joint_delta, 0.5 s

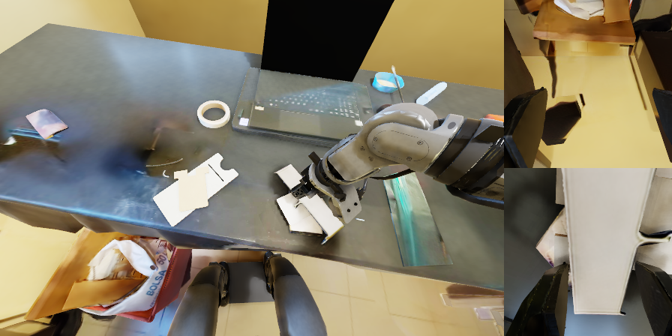R joints -71 -49 76 14 -84 -59 13, 277 -142 25, 10 9 -99, -55 83 2, 48. L joints 4 108 -57 11 8 -7 -13, 91 459 38, 6 33 -94, -98 19 0, 78. Camera 153 3 381, 45 -6 -89, -4 -100 5

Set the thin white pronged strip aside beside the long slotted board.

R492507497518496504493486 L500500500500500500500502
